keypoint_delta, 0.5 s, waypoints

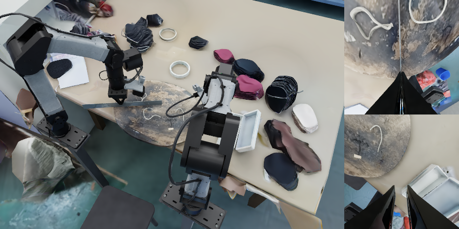R 129 775 465, -3 99 13, 91 -3 41, 26. L -208 822 580, -2 99 -15, 7 -14 -99, 2. Camera 869, 0 85 53, 100 1 0

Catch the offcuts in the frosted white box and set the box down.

R577497546490498471462502506 L500500500500501504500499496
